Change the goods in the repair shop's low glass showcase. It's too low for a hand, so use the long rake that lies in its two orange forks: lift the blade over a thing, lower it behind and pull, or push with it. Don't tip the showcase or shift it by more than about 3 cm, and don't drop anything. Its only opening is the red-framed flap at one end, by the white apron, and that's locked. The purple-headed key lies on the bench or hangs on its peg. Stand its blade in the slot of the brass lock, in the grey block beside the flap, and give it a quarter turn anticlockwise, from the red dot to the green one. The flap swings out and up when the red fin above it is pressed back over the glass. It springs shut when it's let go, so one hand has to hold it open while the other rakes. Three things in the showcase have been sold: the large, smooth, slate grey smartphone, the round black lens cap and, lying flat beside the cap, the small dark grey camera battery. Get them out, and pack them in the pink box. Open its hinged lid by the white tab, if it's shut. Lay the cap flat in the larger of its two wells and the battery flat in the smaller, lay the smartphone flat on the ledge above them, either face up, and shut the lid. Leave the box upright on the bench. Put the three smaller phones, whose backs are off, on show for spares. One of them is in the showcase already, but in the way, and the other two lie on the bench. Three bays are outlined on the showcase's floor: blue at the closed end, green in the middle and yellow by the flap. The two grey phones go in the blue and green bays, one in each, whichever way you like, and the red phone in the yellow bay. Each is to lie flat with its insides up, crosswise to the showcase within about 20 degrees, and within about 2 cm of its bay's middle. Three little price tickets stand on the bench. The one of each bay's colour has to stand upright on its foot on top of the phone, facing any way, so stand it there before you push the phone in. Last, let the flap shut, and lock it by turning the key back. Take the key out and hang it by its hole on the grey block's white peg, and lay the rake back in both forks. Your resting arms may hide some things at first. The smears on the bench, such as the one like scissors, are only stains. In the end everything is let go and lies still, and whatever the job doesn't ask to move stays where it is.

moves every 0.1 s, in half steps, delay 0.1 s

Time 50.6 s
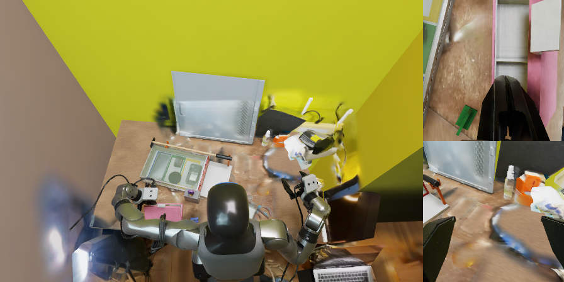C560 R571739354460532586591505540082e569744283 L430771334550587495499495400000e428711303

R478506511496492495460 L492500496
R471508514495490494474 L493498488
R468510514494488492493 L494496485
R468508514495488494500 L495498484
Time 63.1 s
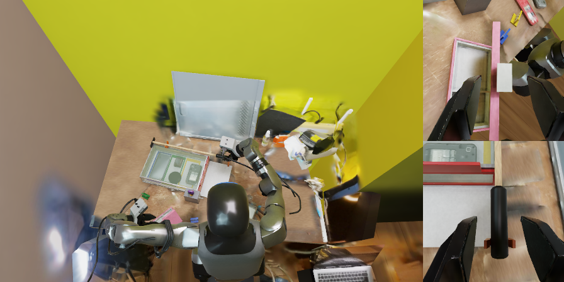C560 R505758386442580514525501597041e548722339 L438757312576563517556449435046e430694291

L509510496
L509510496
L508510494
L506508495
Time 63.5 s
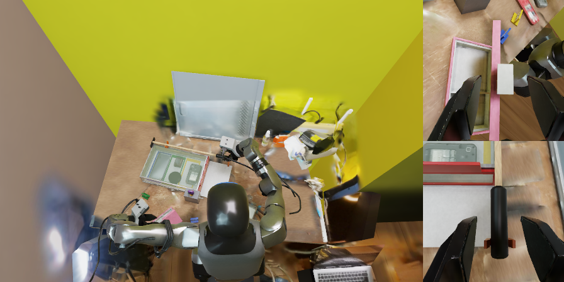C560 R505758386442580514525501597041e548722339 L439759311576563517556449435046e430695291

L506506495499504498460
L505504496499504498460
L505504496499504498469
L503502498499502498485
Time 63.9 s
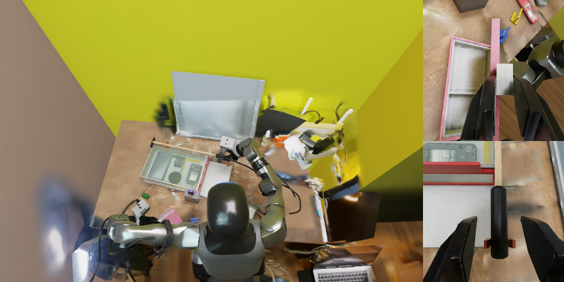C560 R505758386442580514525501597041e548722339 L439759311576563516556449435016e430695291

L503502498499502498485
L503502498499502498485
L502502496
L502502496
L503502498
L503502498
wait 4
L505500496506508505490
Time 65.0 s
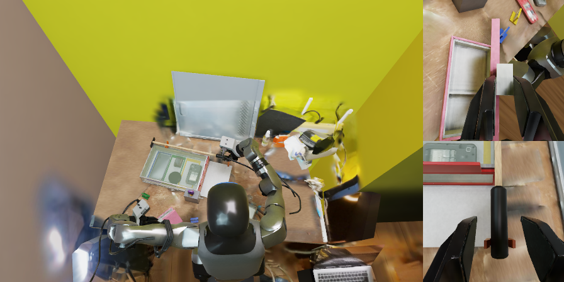C560 R505758386442580514525501597041e548722339 L440759311576563515555449434016e430695291

L509498496513514510490
L511498494518518514490
L509498496521520514490
L506498495522520513490
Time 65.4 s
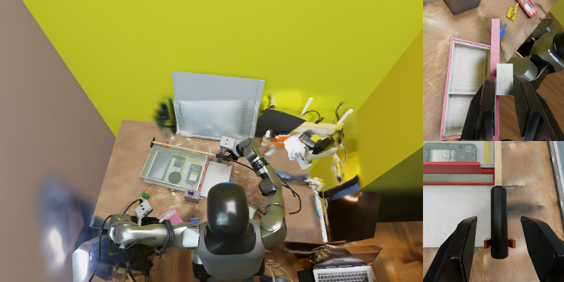C560 R505758386442580514525501597041e548722339 L441759310574566513552456426015e431693290

L505500496524518515490
L503500498524516515490
L502500499525516516490
L500502500525514514490
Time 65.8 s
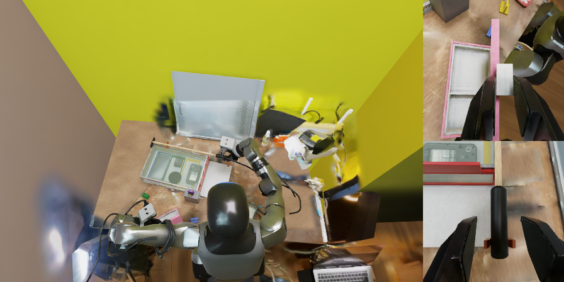C560 R505758386442580514525501597041e548722339 L443759308572569511544468416016e432691290

L497504502525514514490
L496504501527514512490
L493506500527514512490
L492506499526514511490
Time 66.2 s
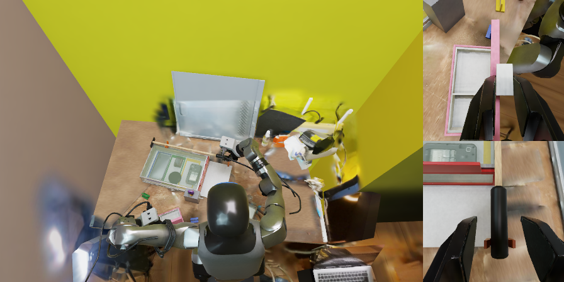C560 R505758386442580514525501597041e548722339 L443759307569571514534485407016e432691289

L492506496524516512490
L491508494523516510490
L490510493523516510490
L487510490522516509490
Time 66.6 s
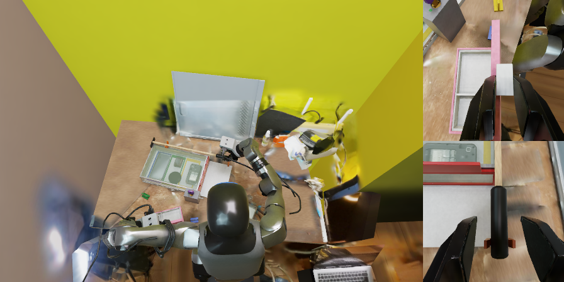C560 R505758386442580514525501597041e548722339 L443759307567572517525500403016e431692288

L486512491522514509490
L483512488520514507490
L483514488520516507490
L484514485518516507490
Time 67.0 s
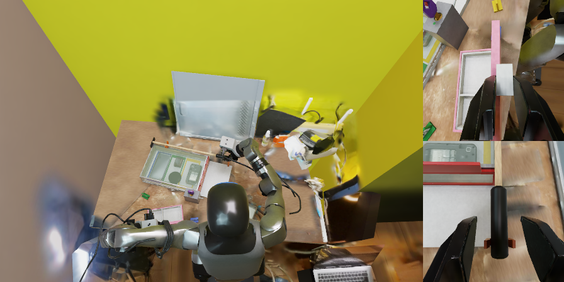C560 R505758386442580514525501597041e548722339 L442760307568570523513520403016e430695288

L483514480515516506490
L483514480508510507490
L483514478505510506490
L484512479506510505490
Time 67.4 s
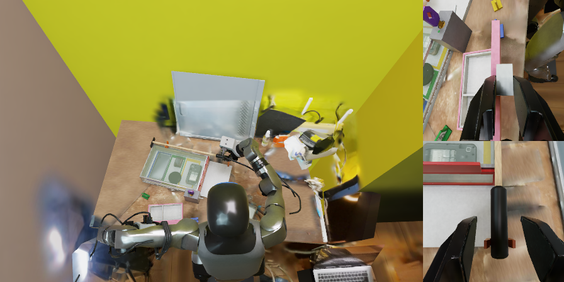C560 R505758386442580514525501597041e548722339 L440761307568568527505532405016e429699289

L484514482508512504490
L487512482504508505490
L490512480504506505490
L491512482506504505490
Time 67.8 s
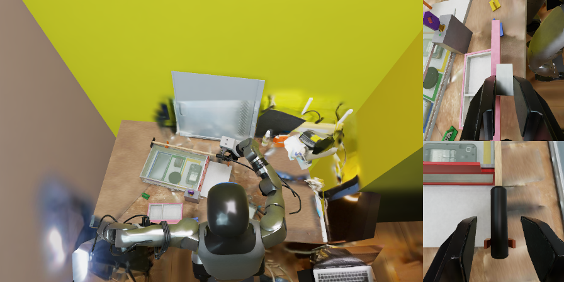C560 R505758386442580514525501597041e548722339 L439762306570566528500539408016e428701290

L493512480508504504490
L494512482505504504490
L495512484505504504490e500500513
L495512484508504504490
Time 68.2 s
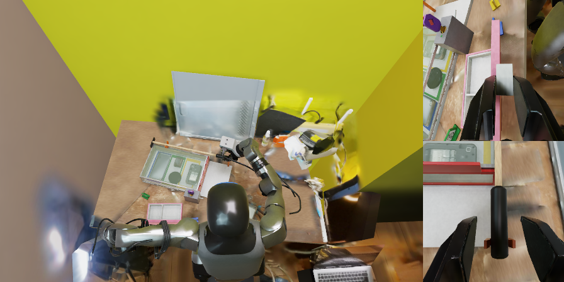C560 R505758386442580514525501597041e548722339 L438763305569564532500545411016e428701290

L496512485511504504490
L497508492514504502490
L500508493507502502490
L498506494
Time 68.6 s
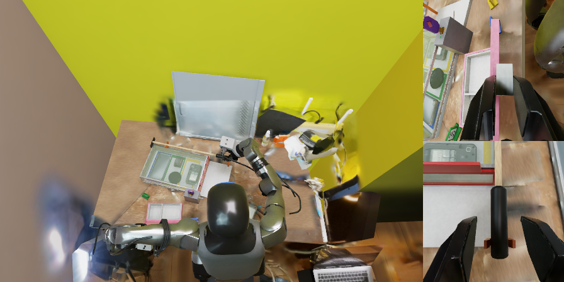C560 R505758386442580514525501597041e548722339 L438765303569563535498550413016e428701291

L498504494
L497504492
L498504494
L498504494
L498504494
L498504494
L498504494
L498504494
L498504494
L498504494
L498504494
L497504492
L497504492
L498502494
L498502497
L498502497
L498504494
L498504494
L498502494
L498502497
L498502494
L498504494
L498504494
L498502494498500501527
L499500496500500500527
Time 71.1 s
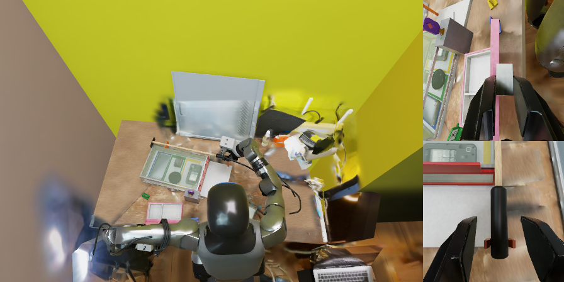C560 R505758386442580514525501597041e548722339 L438765303569563536497552414016e428701291

L499498496499500498521
L500498497499498498505
L499498496
L499498496
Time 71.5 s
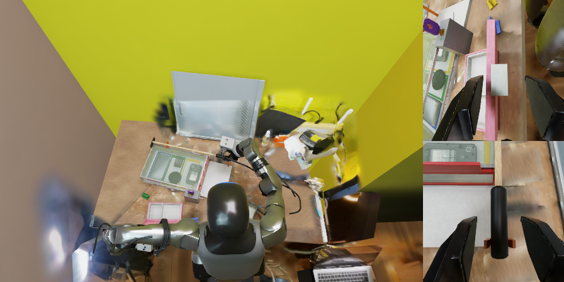C560 R505758386442580514525501597041e548722339 L438765303569563536496552415042e428701291

L494484489494498499500
L488472484493500500500
L483464480493500500500
L483462480493500500500
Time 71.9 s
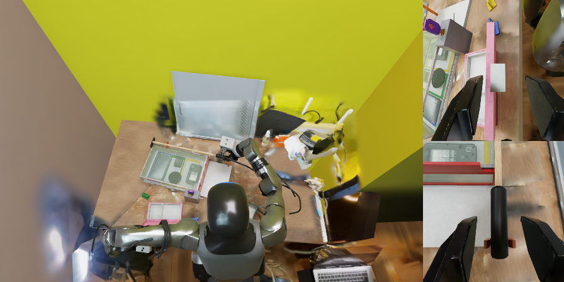C560 R505758386442580514525501597041e548722339 L437762301569564535497550414042e428700289

L490476487493500500500e503488500
L495488494e500492507
L501496504
L499496518509500498500
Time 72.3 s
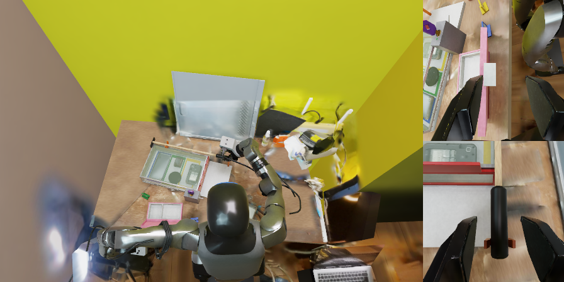C560 R505758386442580514525501597041e548722339 L435759297569566530496545411042e429698288

L499498508
hold
hold
hold
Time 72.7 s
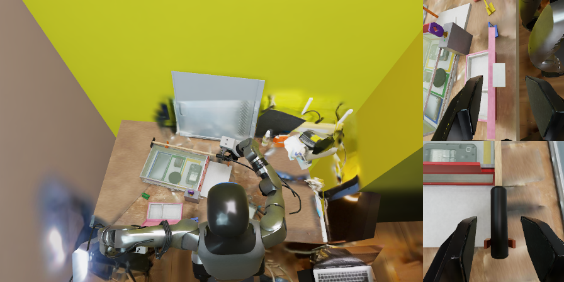C560 R505758386442580514525501597041e548722339 L435758300570564532496548412042e429698288

hold
hold
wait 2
R491512502
R484520505
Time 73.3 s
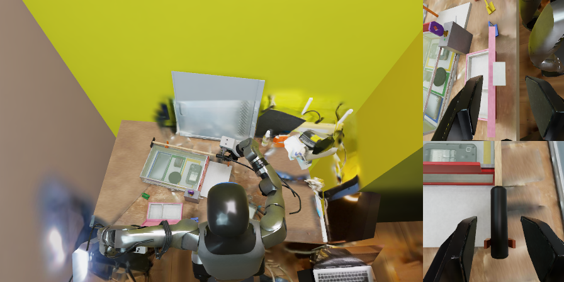C560 R504758386441580514525501597041e547722339 L435758300569564532497548412042e429698288

R480526507
R492516509
R495516506
R495514506
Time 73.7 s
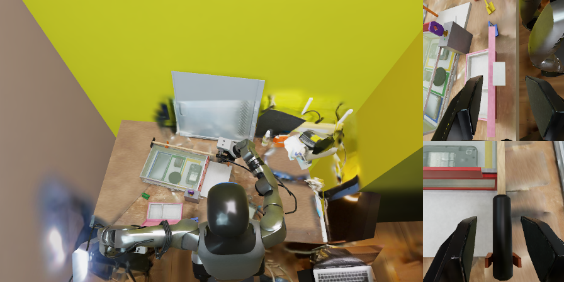C560 R501761386441580514525502597041e544722339 L435758300569565532497548412042e429698288

R491516504
R492514506
R494514505
R491514504
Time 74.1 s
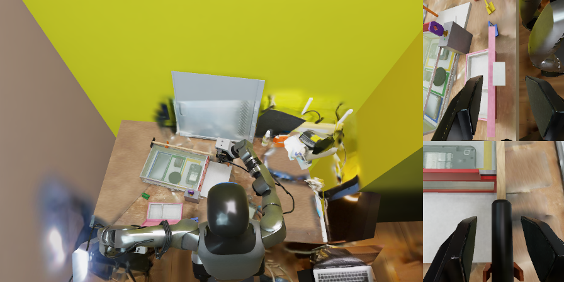C560 R499763387441580514525502597041e541722339 L435758300569565532497548412042e429698288

R497510502500500497460
R500506503500500497460
R504504502502500499473
R503502500502500499482
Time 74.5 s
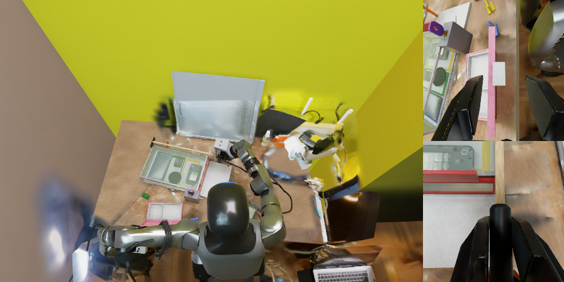C560 R499764388441580514525501597018e539721339 L435758300569565532497548412042e429698288

R502502499500500500482
R503502500499500498482
R503502500
R503504500
